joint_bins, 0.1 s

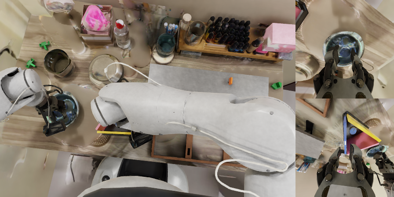R joints 27 -105 -32 -87 -123 -43 -43, 280 118 168, 0 1 -100, -62 78 0, 27. L joints 16 -10 10 -103 152 -44 55, 240 390 76, -24 -14 -96, -51 86 0, 33. Camera 223 24 913, 17 3 -99, 18 -98 0

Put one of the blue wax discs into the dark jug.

128 128 128 128 128 128 128 60 121 122 125 139 130 126 139 0
